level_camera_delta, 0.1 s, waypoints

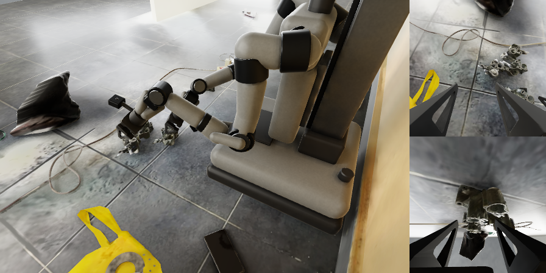R -172 702 845, -54 83 12, -21 0 -98, 73. L -297 562 662, -63 75 22, 33 0 94, 74. Camera 782, -1 67 74, 100 1 0

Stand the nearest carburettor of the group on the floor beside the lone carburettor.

R496514502499500500460 L501499500500499500499
